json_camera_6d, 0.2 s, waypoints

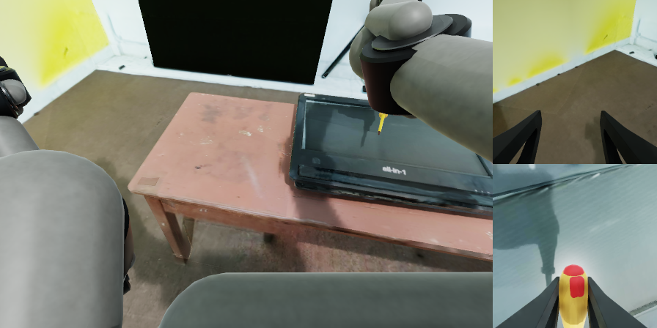R 355 -160 616, 31 53 79, 86 18 -47, 22. L -522 -175 473, -68 -39 63, 73 -43 52, 50. Base. Camera 482, 1 -67 -74
{"right": {"position": [0.355, -0.160, 0.616], "rotation": [0.394, -0.825, 0.405, 0.865, 0.184, -0.467], "gripper": 0.022}, "left": {"position": [-0.522, -0.175, 0.473], "rotation": [-0.066, -0.813, -0.578, 0.735, -0.432, 0.523], "gripper": 0.050}, "base": [0.000, 0.000, 0.000]}

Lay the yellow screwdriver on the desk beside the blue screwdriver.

{"right": {"position": [0.355, -0.160, 0.616], "rotation": [0.401, -0.819, 0.410, 0.865, 0.191, -0.464], "gripper": 0.000}, "left": {"position": [-0.522, -0.175, 0.472], "rotation": [-0.062, -0.810, -0.583, 0.735, -0.432, 0.522], "gripper": 0.050}, "base": [0.002, -0.010, -0.020]}
